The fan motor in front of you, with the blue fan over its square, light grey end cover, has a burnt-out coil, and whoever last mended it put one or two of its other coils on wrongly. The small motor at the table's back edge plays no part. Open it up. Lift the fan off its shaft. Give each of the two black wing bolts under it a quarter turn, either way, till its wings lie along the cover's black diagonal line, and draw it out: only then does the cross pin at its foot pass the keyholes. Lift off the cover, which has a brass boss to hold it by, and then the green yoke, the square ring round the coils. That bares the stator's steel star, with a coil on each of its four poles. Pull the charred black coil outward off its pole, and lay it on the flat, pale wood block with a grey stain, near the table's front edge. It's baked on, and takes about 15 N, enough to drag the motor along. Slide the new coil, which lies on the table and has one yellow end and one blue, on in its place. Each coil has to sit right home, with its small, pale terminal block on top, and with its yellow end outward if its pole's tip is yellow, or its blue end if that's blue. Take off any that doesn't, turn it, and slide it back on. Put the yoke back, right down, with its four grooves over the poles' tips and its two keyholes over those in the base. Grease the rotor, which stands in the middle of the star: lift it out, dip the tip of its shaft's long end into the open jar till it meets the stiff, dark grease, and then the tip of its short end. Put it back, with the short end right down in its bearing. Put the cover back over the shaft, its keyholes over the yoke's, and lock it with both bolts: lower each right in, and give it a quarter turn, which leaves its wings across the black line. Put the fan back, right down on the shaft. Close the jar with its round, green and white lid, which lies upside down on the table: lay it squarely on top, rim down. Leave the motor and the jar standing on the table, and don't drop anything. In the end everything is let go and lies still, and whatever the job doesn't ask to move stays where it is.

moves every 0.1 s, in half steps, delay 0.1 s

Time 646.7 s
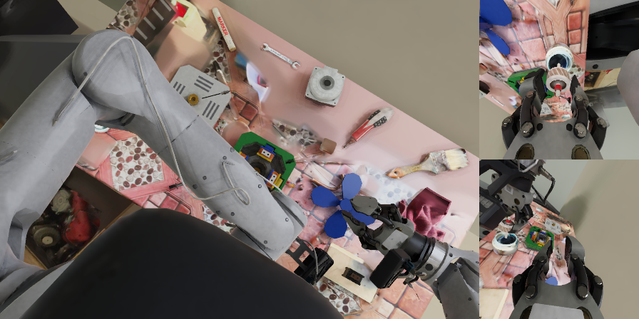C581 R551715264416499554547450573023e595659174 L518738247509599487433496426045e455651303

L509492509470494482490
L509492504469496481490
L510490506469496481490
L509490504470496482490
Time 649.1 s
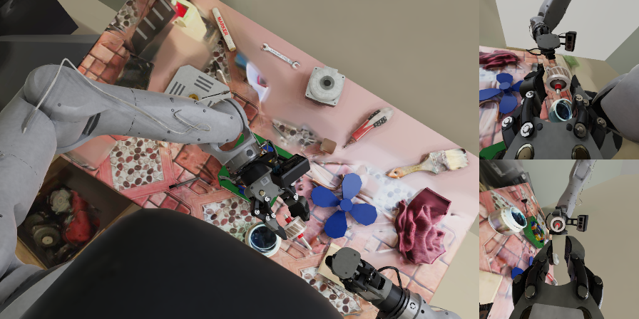C581 R545728241418487555528406519023e589669164 L531727251561505421426466442045e433672296

R483498507 L502502499495500498490
R484498509 L503500501495500498490
R483500507 L502498499494500497490
R489500504e494508494 Le515492503
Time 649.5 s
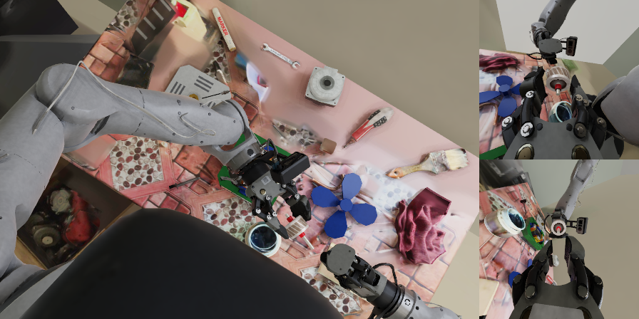C581 R542727243418487555528406519023e589669164 L531727252561500421426465443045e437672297

R493500499e494506494 Le513490507
hold
hold
hold
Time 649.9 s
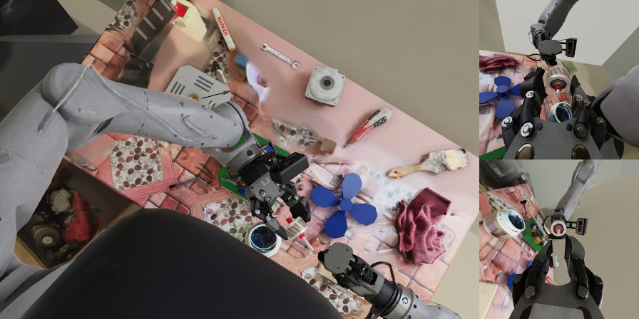C581 R542727243418487555528406519023e588670164 L531727251561500421426465443045e438671297

hold
R485500506497500499500
R476498511
R477496508497500499500
R489498504
R490498503
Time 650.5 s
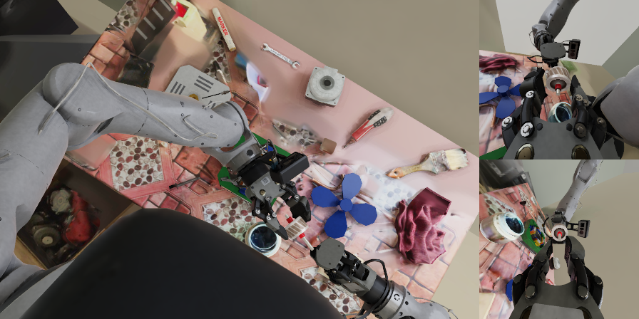C581 R537727245418488556528406521023e588669164 L531727251561500421426465443045e438671297

R489500506
R489498508
R489498508
R486498508
